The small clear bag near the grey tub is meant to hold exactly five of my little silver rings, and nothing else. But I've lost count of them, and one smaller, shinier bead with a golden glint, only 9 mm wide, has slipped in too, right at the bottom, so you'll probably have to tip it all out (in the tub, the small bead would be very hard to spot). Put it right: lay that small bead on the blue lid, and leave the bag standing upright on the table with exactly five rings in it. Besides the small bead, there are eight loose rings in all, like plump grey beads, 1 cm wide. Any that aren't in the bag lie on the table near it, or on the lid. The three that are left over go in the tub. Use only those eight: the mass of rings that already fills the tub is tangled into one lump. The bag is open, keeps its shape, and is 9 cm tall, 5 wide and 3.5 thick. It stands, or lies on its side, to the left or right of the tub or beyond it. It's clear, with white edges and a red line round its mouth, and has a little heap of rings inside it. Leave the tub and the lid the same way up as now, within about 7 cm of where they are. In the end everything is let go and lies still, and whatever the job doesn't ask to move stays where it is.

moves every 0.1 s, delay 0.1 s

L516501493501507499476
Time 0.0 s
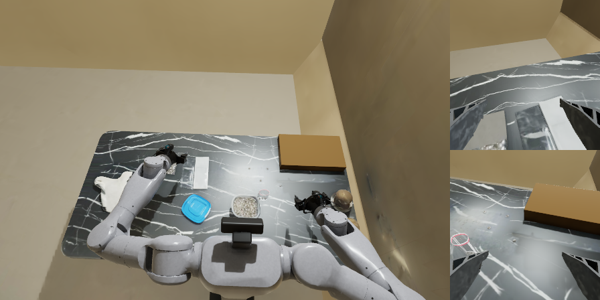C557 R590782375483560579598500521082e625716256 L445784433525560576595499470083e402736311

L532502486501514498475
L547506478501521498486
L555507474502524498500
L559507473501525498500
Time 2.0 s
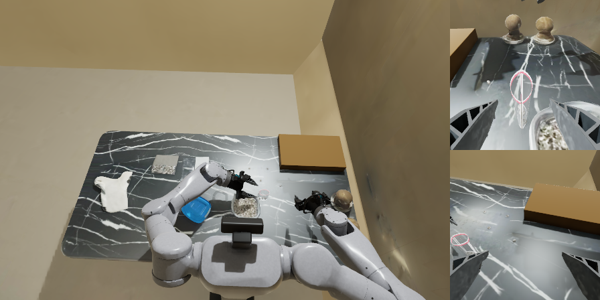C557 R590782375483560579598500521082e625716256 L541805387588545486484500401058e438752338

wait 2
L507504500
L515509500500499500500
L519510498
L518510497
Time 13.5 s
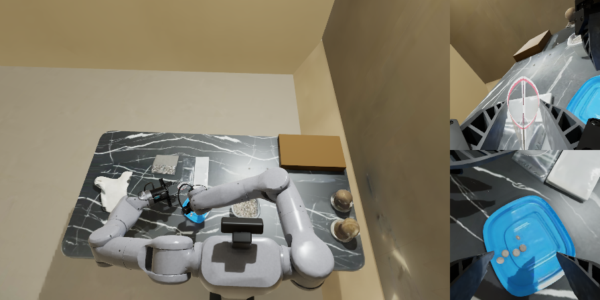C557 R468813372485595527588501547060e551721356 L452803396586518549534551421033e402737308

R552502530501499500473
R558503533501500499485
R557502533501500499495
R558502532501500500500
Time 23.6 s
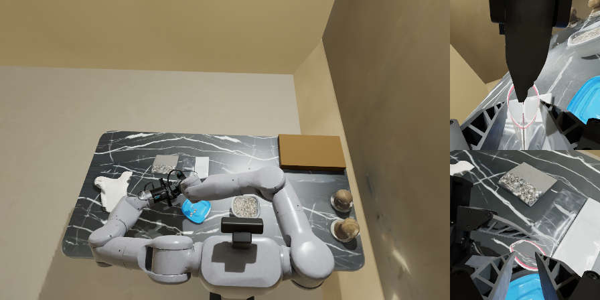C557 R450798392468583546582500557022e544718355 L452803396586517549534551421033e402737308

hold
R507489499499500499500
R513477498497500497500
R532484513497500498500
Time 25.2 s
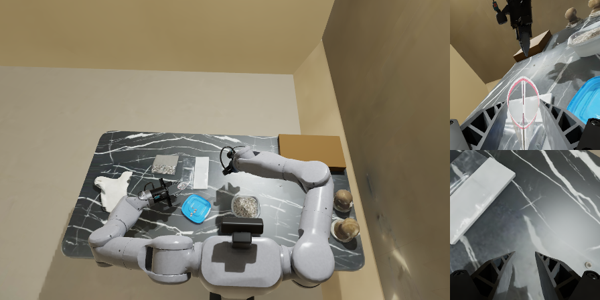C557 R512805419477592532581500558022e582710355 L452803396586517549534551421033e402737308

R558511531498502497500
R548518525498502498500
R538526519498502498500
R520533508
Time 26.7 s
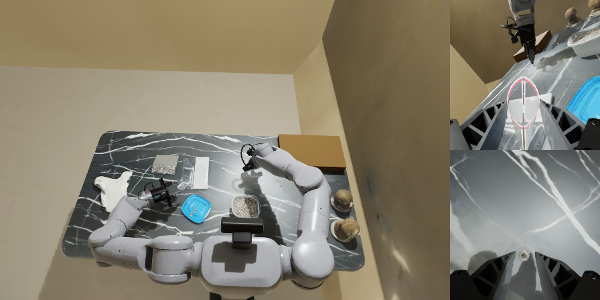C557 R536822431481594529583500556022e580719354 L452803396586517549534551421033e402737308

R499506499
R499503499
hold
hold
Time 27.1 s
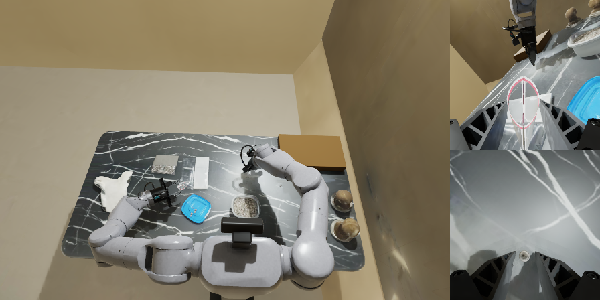C557 R536824431481594529583500556022e579721354 L452803396586517549534551421033e402737308

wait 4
R500500499500499500483
R500500499500499500483
R500500500500500500493
hold
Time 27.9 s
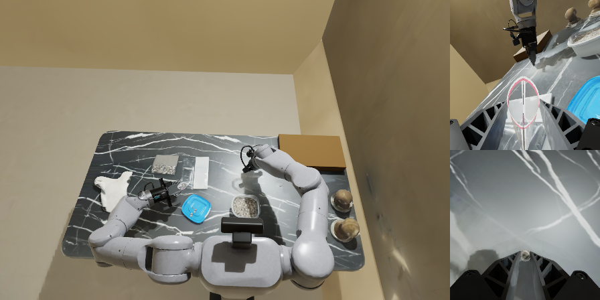C557 R535825430480594528582500557010e579720354 L452803396586517549534551421033e402737308

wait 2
R500485500
R500470500
R497453501502500502491
R493444500503501502491
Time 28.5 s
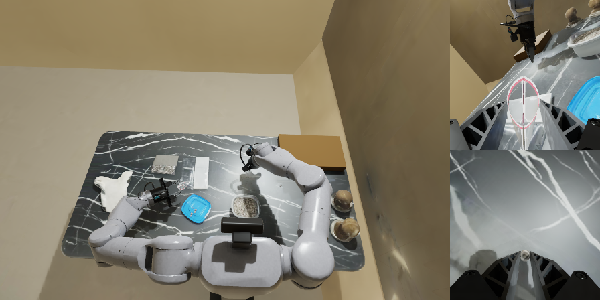C557 R534818429480594528582500557010e581716354 L452803396586517549534551421033e402737308

R474458489504501502491
R457474481504500503491
R447487471502498503491
R447489473503499503491
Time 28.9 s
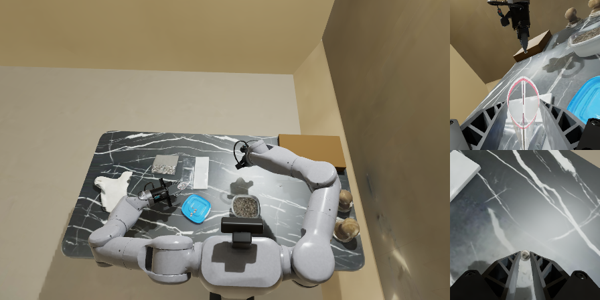C557 R523804424479592533583499556010e586709354 L452803396586517549534551421033e402737308

R445490472503499503491
R445491470502498503491
R444491470502498503491
R444491470503499503491
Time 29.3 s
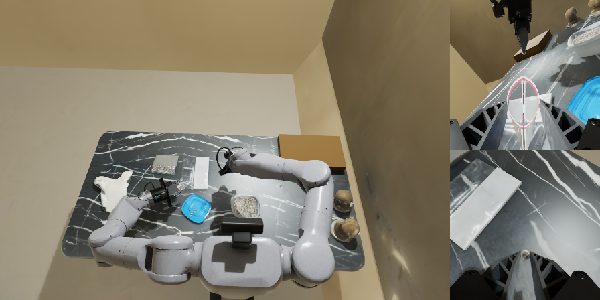C557 R502800415476590537583499556010e580709356 L452803396586517549534551421033e402737308

R444491470503498502491
R444492469502498502491
R444491470502499503491
R444491469502499503491
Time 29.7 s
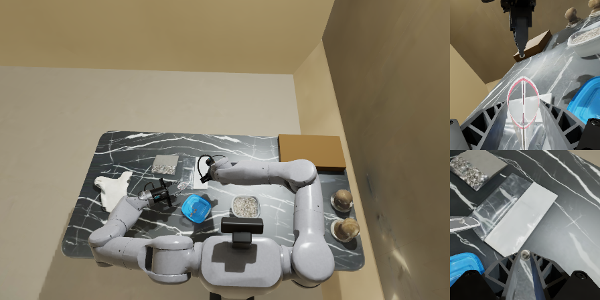C557 R481796405473587541583499556010e568711358 L452803396586517549534551421033e402737308

R444491469503498503491
R444491469503498503491
R451497473502499502491
R456501478502499502491
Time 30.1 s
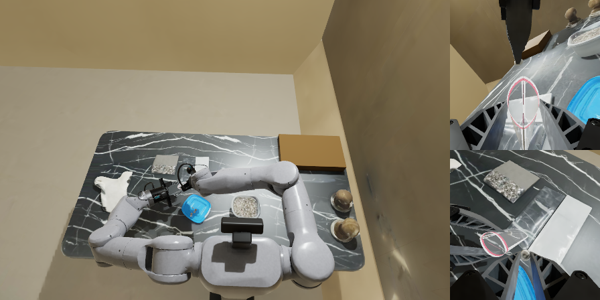C557 R459793395470584545582499557010e554714357 L452803396586517549534551421033e402737308

R474512489
R488520499
R499516503
R500506500e500508499
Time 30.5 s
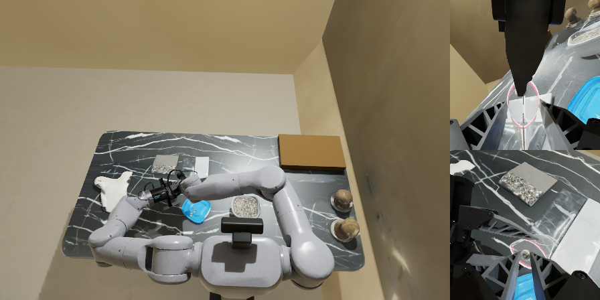C557 R450798392469583546582500557010e545718355 L452803396586517549534551421033e402737308

hold
hold
R502500502
R501499503
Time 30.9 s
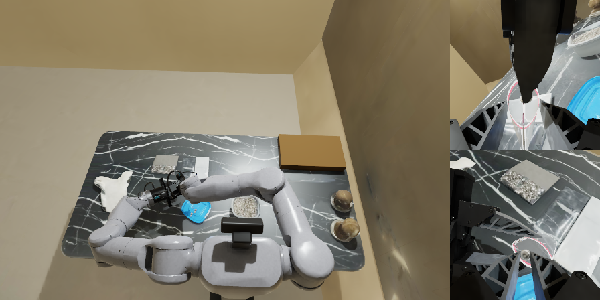C557 R450799391468583545582500558010e544720355 L452803396586517549534551421033e402737308

R501499502
hold
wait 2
R500500500500500500514
R500500500500500500514
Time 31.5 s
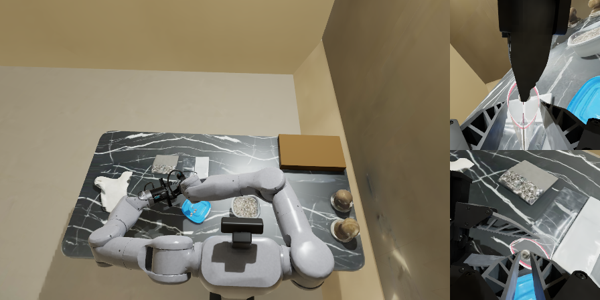C557 R450799392468583545582500557011e545720355 L452803396586517549534551421033e402737308

R500500500500500500510
hold
hold
hold
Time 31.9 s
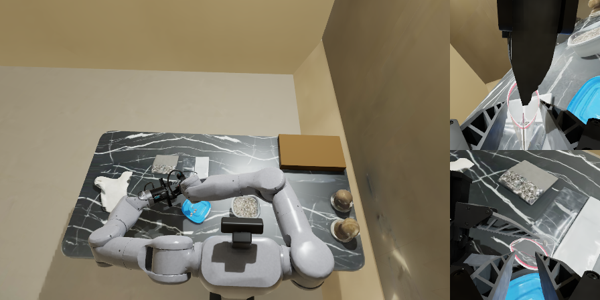C557 R450799392468583545582500557022e545719355 L452803396586517549534551421033e402737308

hold
R507488497499498499500
R515475494498495498500
R536483502498495498500
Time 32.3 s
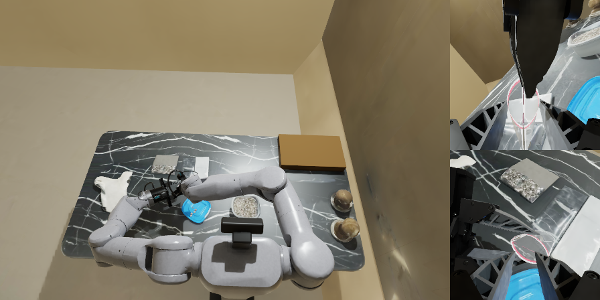C557 R452796390468584543580500559022e548718356 L452803396586517549534551421033e402737308

R555498510499496498500
R567508514499497497500
R567509513498497497500
R566509513498497498500
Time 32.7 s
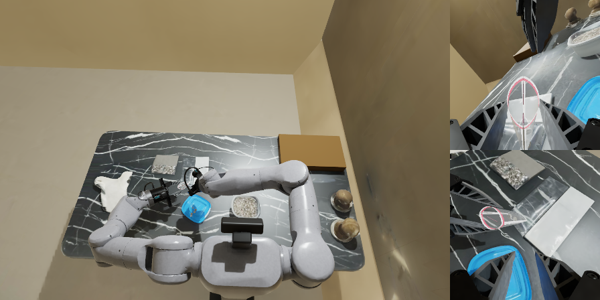C557 R471795391468586539576499565022e566712357 L452803396586517549534551421033e402737308

R566509513498498498500
R567509512498498497500
R566509511498497497500
R566509511498498498500
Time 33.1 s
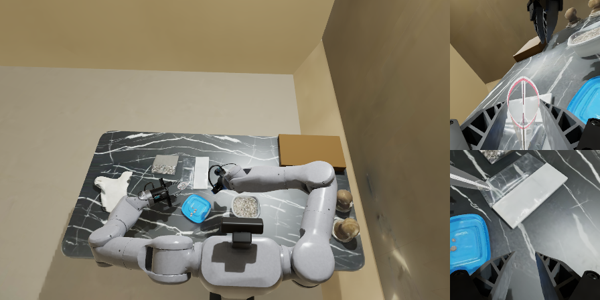C557 R496799395468588534571499570022e586709354 L452803396586517549534551421033e402737308

R566509512498498498500
R566509512498498497500
R566509511498498497500
R566508512498498498500
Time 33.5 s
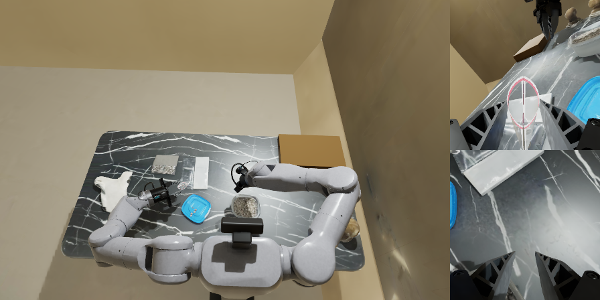C557 R521803397469590530567499574022e601705346 L452803396586517549534551421033e402737308

R567508512498498498500
R567508512498498497500
R566509511498498497500
R565509512498498498500
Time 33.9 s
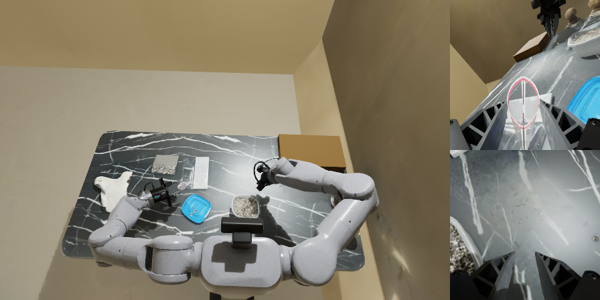C557 R547806400470592525562499578022e611702338 L452803396586517549534551421033e402737308

R565509512498498498500
R556515510498498497500
R547521508499498497500
R525529503e496517504
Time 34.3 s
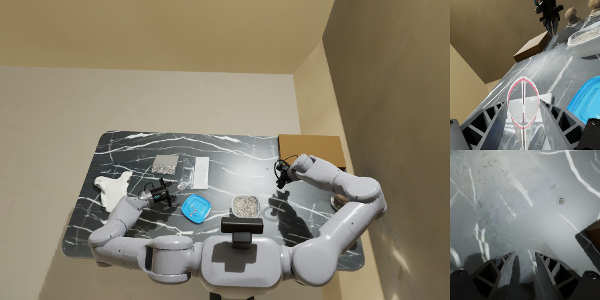C557 R570811404471593521559500581022e614702335 L452803396586517549534551421033e402737308

R508535499
R497523497
R498509497
hold
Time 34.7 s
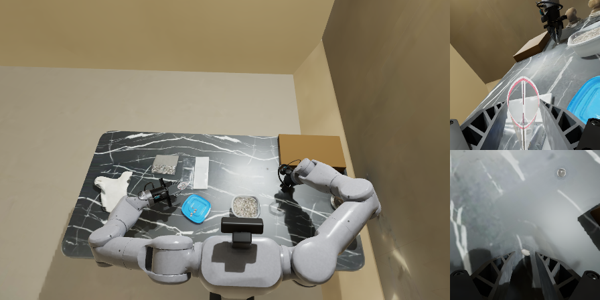C557 R575821404472594520558499581022e612708337 L452803396586517549534551421033e402737308

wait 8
R500505501499499500500
R501509501
R501510499
R501509498
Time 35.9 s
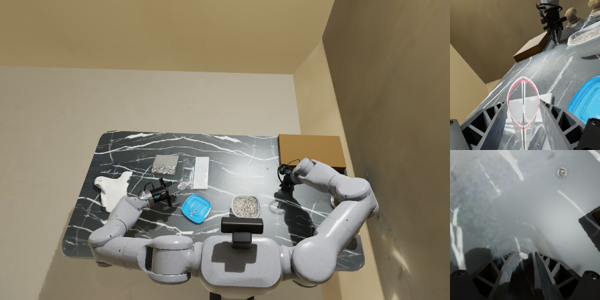C557 R575823404472594520558500582022e611709338 L452803396586517549534551421033e402737308

R500506499
R500503499
hold
hold
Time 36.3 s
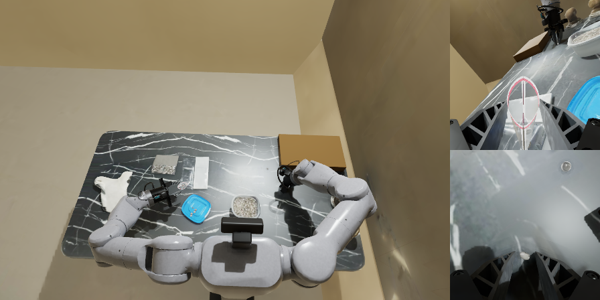C557 R575825404472594520558500582022e611710338 L452803396586517549534551421033e402737308

hold
R500500500500500500483
R500500500500500500483
R500500500500500500492
R500500500500500500495
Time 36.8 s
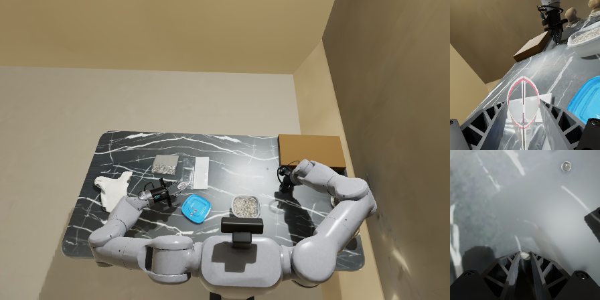C557 R575825404472594520558500582011e611710338 L452803396586517549534551421033e402737308

R500500500500500500495
R500500500500500500495
R500484500500501500490
R500468500501502501490
R494452502502503502490
R488445500502504502490
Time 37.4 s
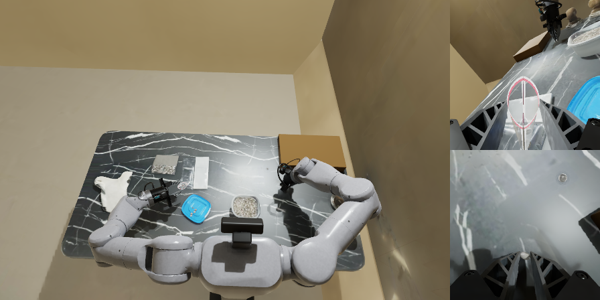C557 R574817403472594520559501581011e613706336 L452803396586517549534551421033e402737308

R465459498504504503490
R449478496504505503490
R439491488501503503490
R437493488501502502490
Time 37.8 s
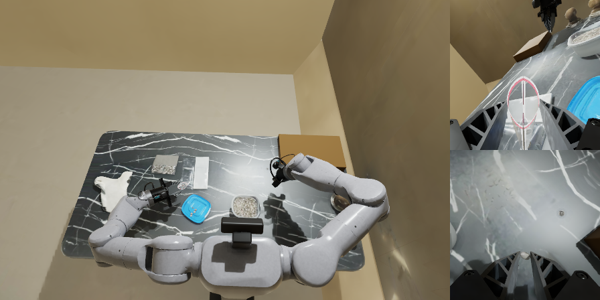C557 R559803403471592526565499576011e615701333 L452803396586517549534551421033e402737308

R437494487502502502490
R436494487502502502490
R436495487501502502490
R436495487501502503490
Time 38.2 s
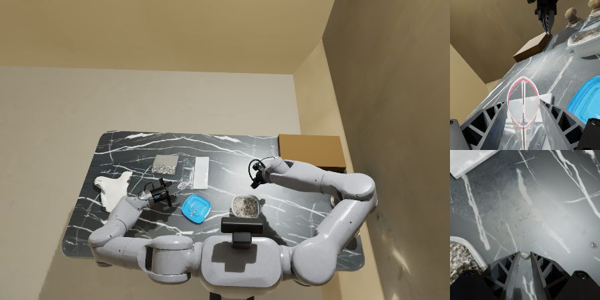C557 R535800401470590531570498572011e609703340 L452803396586517549534551421033e402737308

R435494487502502503490
R435494487502502502490
R434494487501501502490
R435494487501502502490
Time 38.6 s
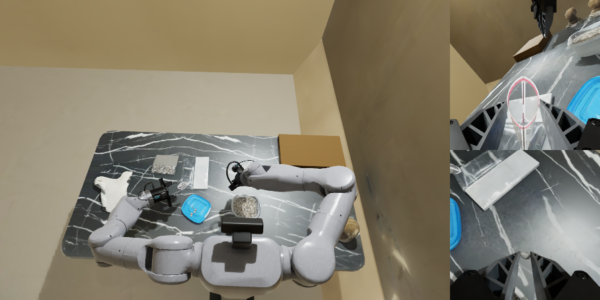C557 R510798398469588535574499568011e596707349 L452803396586517549534551421033e402737308

R435494488502502502490
R435494487502502502490
R435494487502502503490
R435493487502502503490
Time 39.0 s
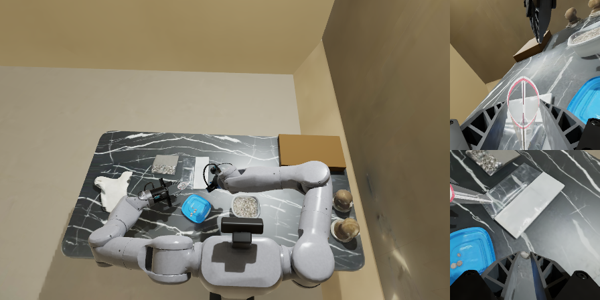C557 R485795395469587539578499563011e578711356 L452803396586517549534551421033e402737308

R435494487502503502490
R435493487502503502490
R441498488501502502490
R448502491501502502490
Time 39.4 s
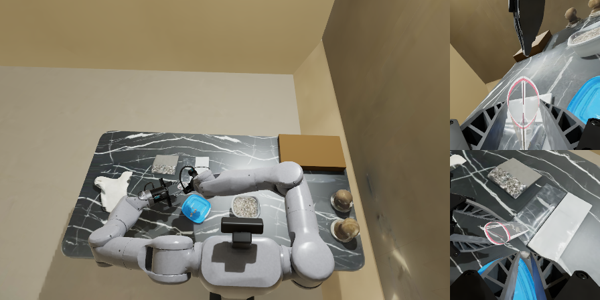C557 R461792392469584544581499559011e557715357 L452803396586517549534551421033e402737308

R469513497
R485522501501501501490e485519493
R498517504e496515496
R500508498
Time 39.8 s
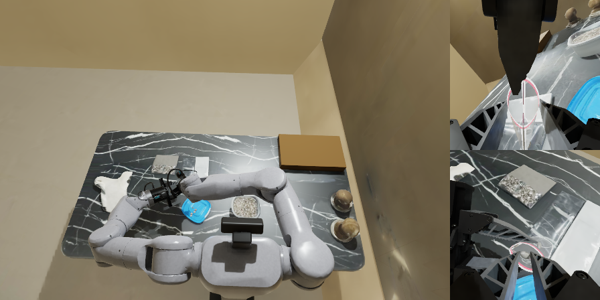C557 R450797393468583546582500557011e545720355 L452803396586517549534551421033e402737308

hold
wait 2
R500500500500499500514
R500500500500499500510
R500500501500500500506
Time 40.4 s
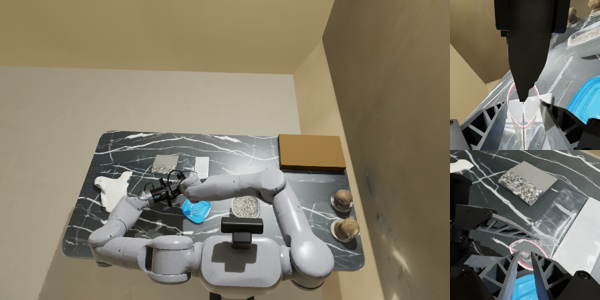C557 R450798392468583546582500557017e545722355 L452803396586517549534551421033e402737308

hold
hold
hold
R503491492497507499500
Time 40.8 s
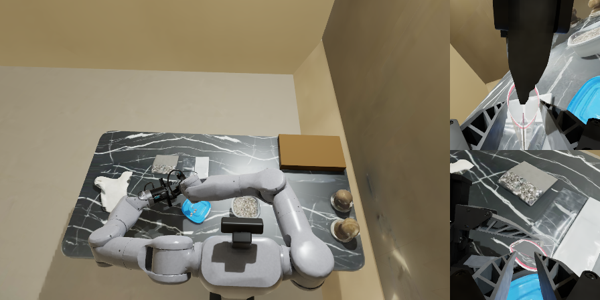C557 R450798392468583546582500557020e545722354 L452803396586517549534551421033e402737308

R505481484494514498500
R507495469490522498500
R513514461487529498500
R516529453484531497500
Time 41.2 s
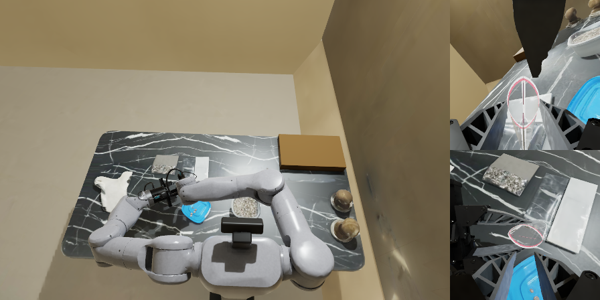C557 R454796385483588543595502532020e542723353 L452803396586517549534551421033e402737308

R517531454484532497500
R514534462487526497500
R510536469489521498500e488513490
R506536483493512498500e490507492
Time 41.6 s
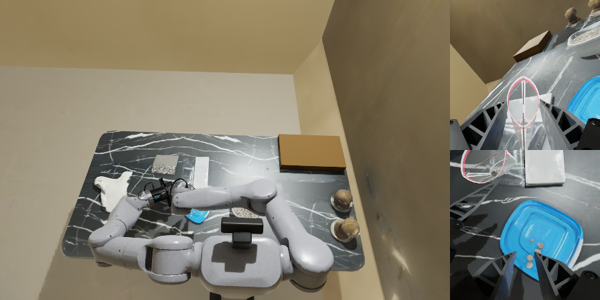C557 R460808368501596528599502490020e537732348 L452803396586517549534551421033e402737308

R502533497498504499500
R501520499
R502507498
hold
